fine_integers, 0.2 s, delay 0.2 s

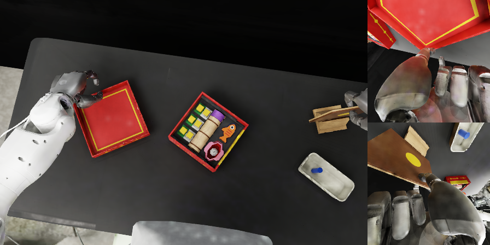R 539 -363 173, 11 4 -99, -95 -29 -11, 6, tips -43 -87 190, -41 -99 191, -26 -77 96, -8 -80 90, 10 -87 79. L 494 358 78, 21 -31 -93, 83 56 0, 22, tips -46 80 192, -44 110 193, -25 79 99, -6 81 93, 14 87 84. Camera 257 46 1030, 19 3 -98, 18 -98 0
53905,-36284,17287,-24447,18167,-1000,609,-4328,-8700,19039,-4090,-9931,19089,-2644,-7706,9566,-840,-8029,9012,980,-8656,7912,49448,35791,7789,13105,24585,-2556,2249,-4589,7961,19233,-4427,10960,19264,-2467,7923,9858,-552,8107,9316,1381,8682,8357

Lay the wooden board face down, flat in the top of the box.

53952,-36312,19862,-24459,18141,-1010,0,-4333,-8686,19047,-4090,-9933,19089,-2647,-7710,9561,-832,-8015,9027,979,-8656,7912,49463,35776,7795,13108,24585,-2561,2472,-4587,7987,19222,-4407,10907,19242,-2468,7923,9858,-554,8109,9313,1380,8682,8356
